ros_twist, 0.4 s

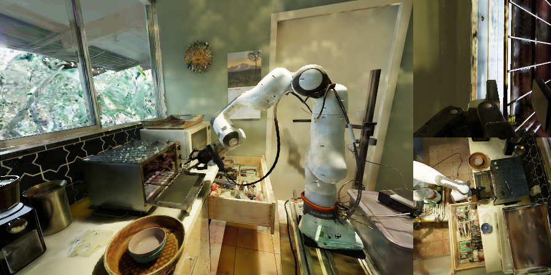R 618 13 153, 79 40 -46, 47 7 88, 31. Camera 202 768 495, 36 -91 -21, -93 -36 -4

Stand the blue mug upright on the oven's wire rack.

twist: {linear: {x: -0.046, y: -0.093, z: 0.031}, angular: {x: -0.10, y: 0.58, z: 0.00}}
gripper: {position: 0.032}
